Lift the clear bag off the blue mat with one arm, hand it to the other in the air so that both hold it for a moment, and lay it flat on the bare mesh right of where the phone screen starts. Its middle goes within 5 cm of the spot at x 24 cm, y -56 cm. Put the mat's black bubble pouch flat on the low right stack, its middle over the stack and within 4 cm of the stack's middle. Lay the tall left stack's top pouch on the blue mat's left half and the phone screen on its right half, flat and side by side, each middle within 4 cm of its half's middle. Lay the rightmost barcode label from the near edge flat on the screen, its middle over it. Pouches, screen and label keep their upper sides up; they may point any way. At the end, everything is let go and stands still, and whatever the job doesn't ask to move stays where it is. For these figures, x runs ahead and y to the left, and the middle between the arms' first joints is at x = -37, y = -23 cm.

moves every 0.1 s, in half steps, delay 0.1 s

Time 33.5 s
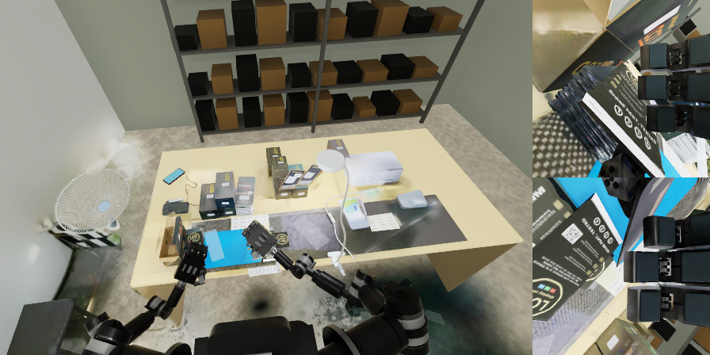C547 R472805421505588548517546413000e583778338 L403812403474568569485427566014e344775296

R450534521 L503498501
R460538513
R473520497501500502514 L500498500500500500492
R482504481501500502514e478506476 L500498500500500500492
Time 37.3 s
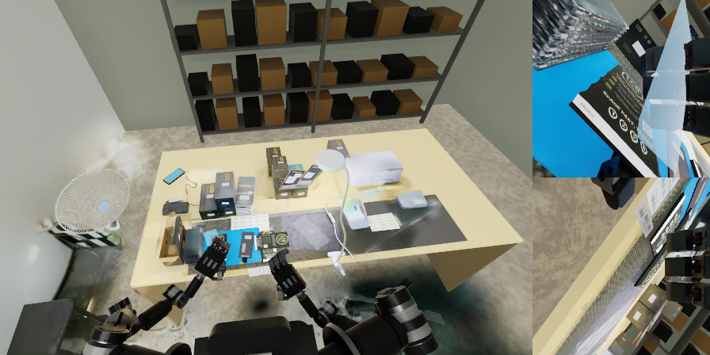C547 R509826387511574567498567426070e600789303 L431821409489577562495437577034e359776310

L500500500496500500505
hold
hold
hold
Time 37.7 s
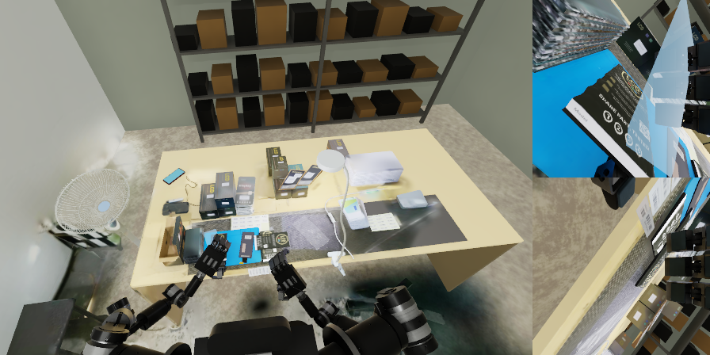C547 R509826387511573567498568426070e599789303 L431820409489579560494439579046e357775310

hold
R493502505501500502484 L500500483
R487504511501500502484 L503500467
R487508511500500500495 L502500459
R493514509500500500492 L502500459
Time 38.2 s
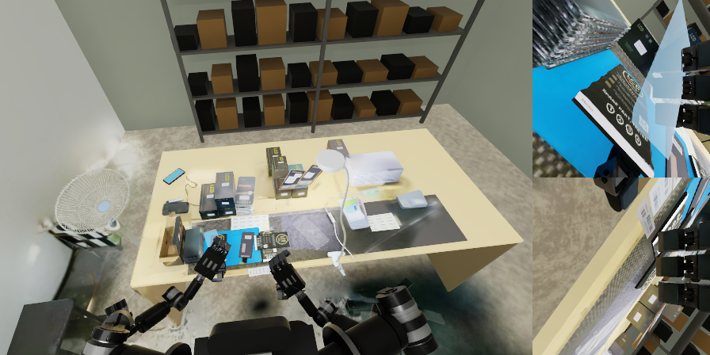C547 R507827389510573567497568427045e596789305 L431820404489579561494438579046e354775306

R496518506 L498482456500500500513
R498520501 L493464453500500500513
R498518501 L489452453498502501521e439476480
R498520501 L481446454498500501518e436470483
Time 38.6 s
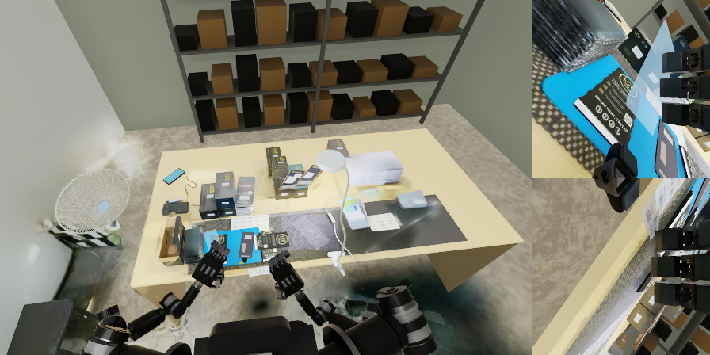C547 R507830391510572568497569427046e593789306 L430814395488578561495438578066e347774302

R499514498 L478442457499500498523
R497504499 L473446463499500498518
R500500500500500500492 L474452465498500501520
R502496499500500500492 L477456468498502501515
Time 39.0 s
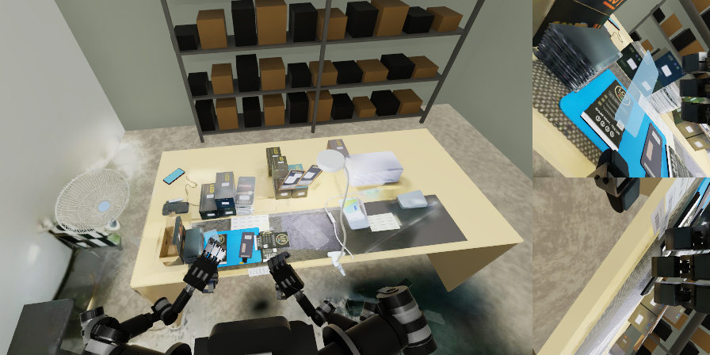C547 R507831391510572568496569428036e590789307 L425801386488578561495438579107e334767298

R504496499500500500494 L487478483
R504496500500500500492 L496496495
R504496500499500498494
R503496501499500498492
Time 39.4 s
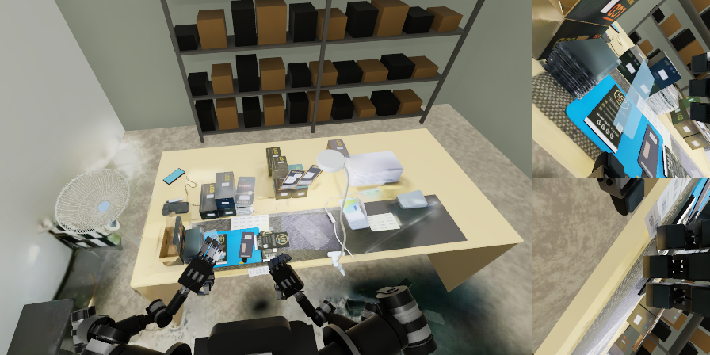C547 R506830390510572568497569428025e591789306 L423797383489579561495439579110e329763297

R504498500498500501493
R504496500500500500492
R503494501
R503492501
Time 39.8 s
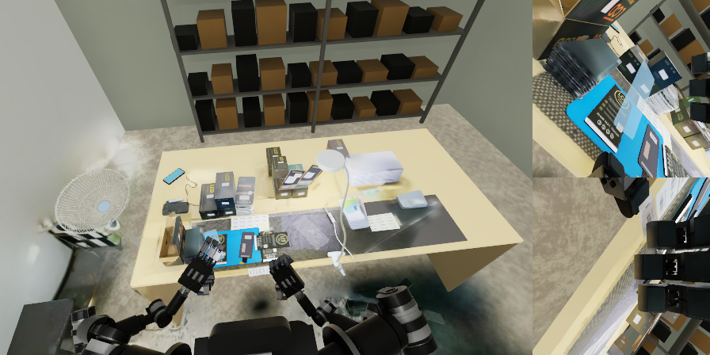C547 R507830390509573568498569427013e594789306 L423798383489579561495439579110e329763297

R503494501500500500496
hold
R500500500500500500496
hold
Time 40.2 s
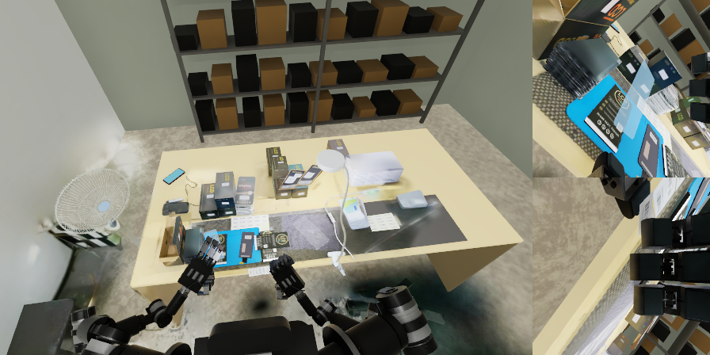C547 R507829390510572568498569428002e595789306 L423798383489579561495439579110e329763297

hold
hold
R499486492
R499472485
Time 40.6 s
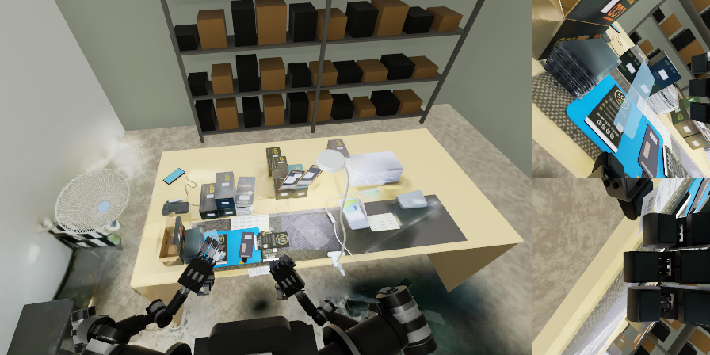C547 R507828389510573568498568427000e596789305 L423798383489579561495439579110e329763297

R493462498
R486454514
R484454519
R483454517
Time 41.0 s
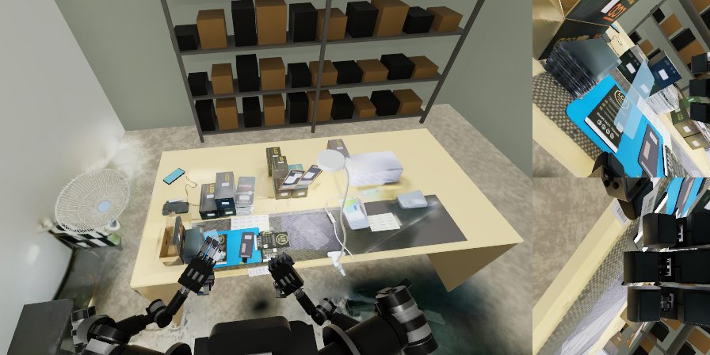C547 R505820389510573568498568427000e600789304 L423798383489579561495439579110e329763297

R491476510
R499496503
hold
hold
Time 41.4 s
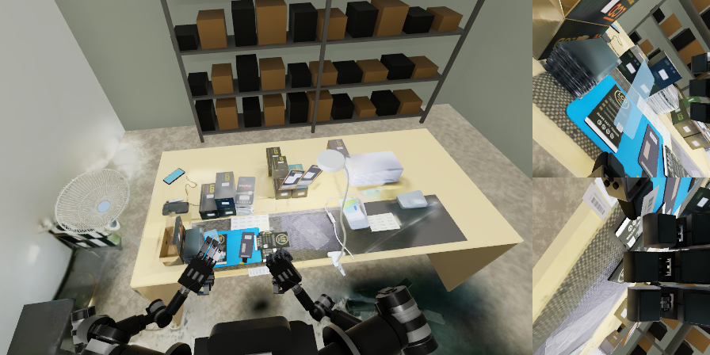C547 R503815392509572568498569427000e600789306 L423798383489579561495439579110e329763297

hold
R472500517492496496500
R447502535483492494500
R425498551478488491500
R411502559474484488500
R403500562472484487500
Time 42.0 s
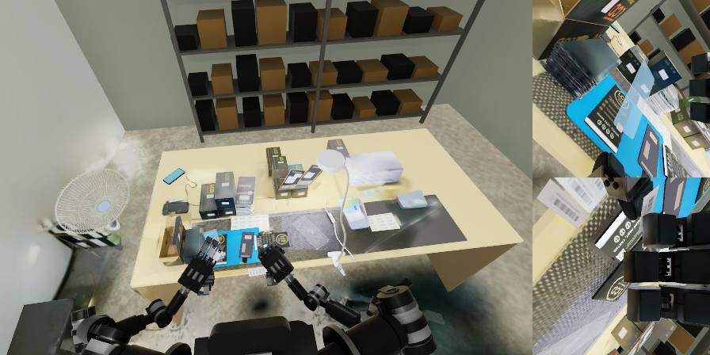C547 R492816400510581558507557418000e595788314 L423798383489579561495439579110e329763297

R402498562472484487500
R416506555479488491500
R430512547486490492500
R444520534492494495500
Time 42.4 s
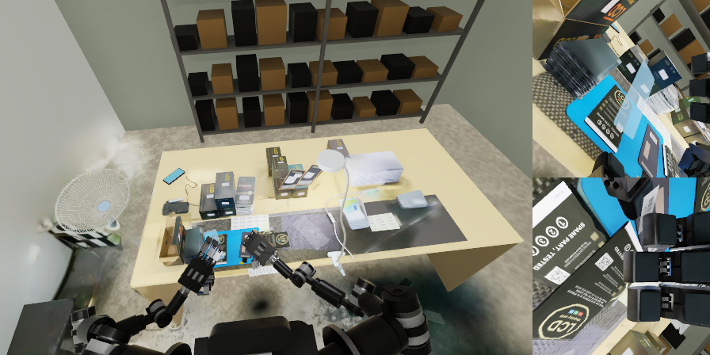C547 R473818412511590543519540411000e582782331 L423798383489579561495439579110e329763297

R458526526
R466526517
R468526512
R479508508500498500514
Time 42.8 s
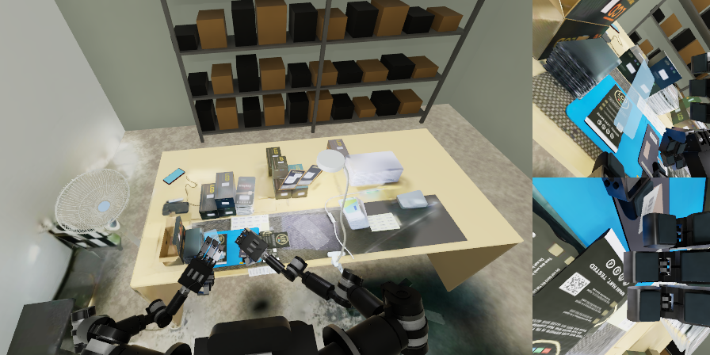C547 R464825417512591540521537410000e571776337 L423798383489579561495439579110e329763297

R491492503500498500509
R497492503500500500507
R500494504500500500506
R499492503500500500511
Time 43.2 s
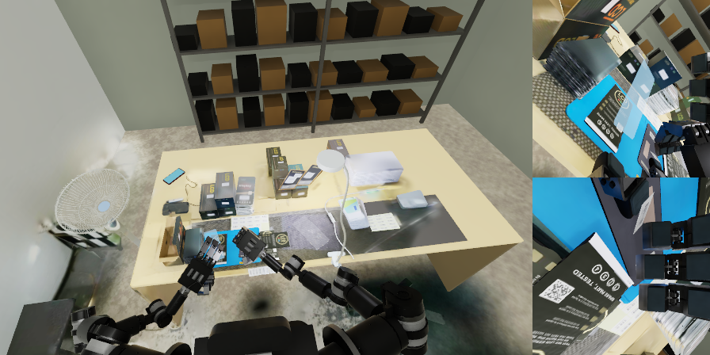C547 R462824418512591540522537410016e567774337 L423798383489579561495439579110e329763297

R499492503500500500510e497504491
R501494487e508512482
R507496474
R510488464500500500510
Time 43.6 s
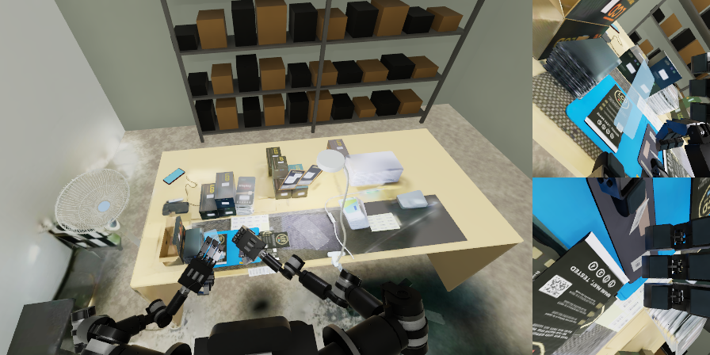C547 R462822417512590541522538410025e569776335 L423798383489579561495439579110e329763297

R515480467500500500510
R520468469498500501523
R521454471500500500521
R528452466500500500526
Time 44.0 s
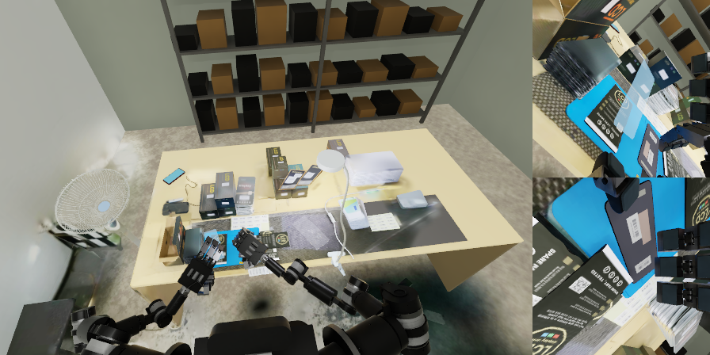C547 R465816409512590541523538410054e577781330 L423798383489579561495439579110e329763297

R537452463498500501520
R550458451498500501525
R560460444500502500519
R554466444500500500519
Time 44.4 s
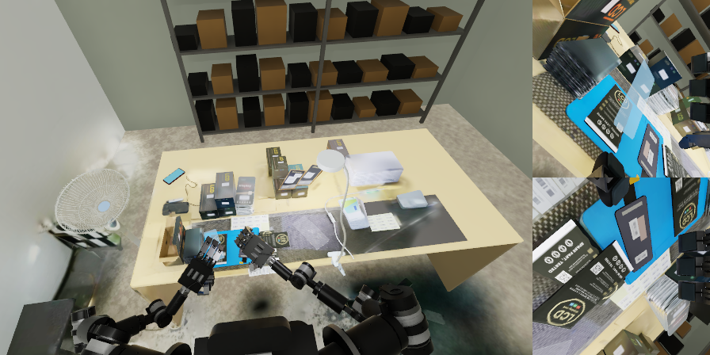C547 R475803399511590542522538410098e587786321 L423798383489579561495439579110e329763297

R547472455497500499513
R527486475
R506500493
hold
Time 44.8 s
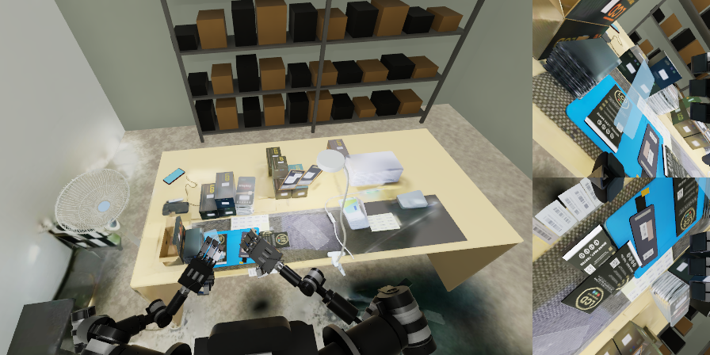C547 R481800393512591541522537410110e593788313 L423798383489579561495439579110e329763297

hold
hold
hold
hold
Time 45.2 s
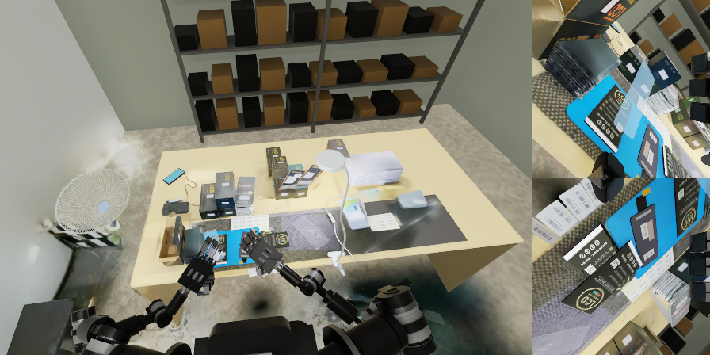C547 R481800393512591540522537410110e593788313 L423798383489579561495439579110e329763297

hold
hold
hold
hold
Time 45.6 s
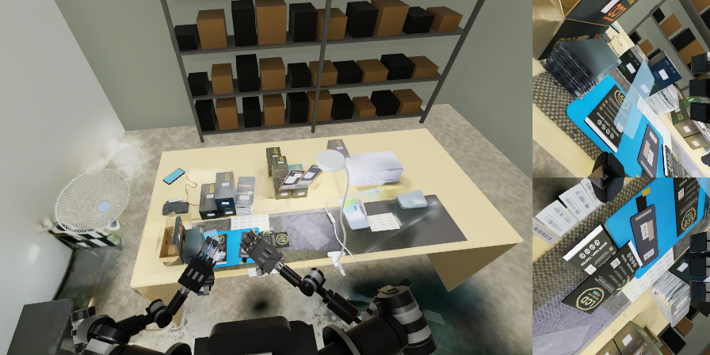C547 R481800393512591540522537410110e593788313 L423798383489579561495439579110e329763297

hold
hold
hold
hold
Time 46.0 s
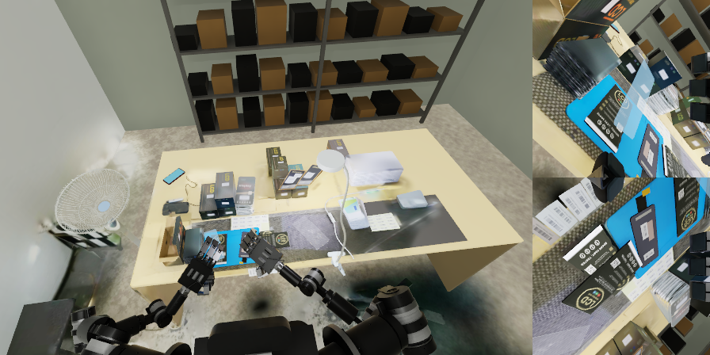C547 R481800393512591540522537410110e593788313 L423798383489579561495439579110e329763297

done
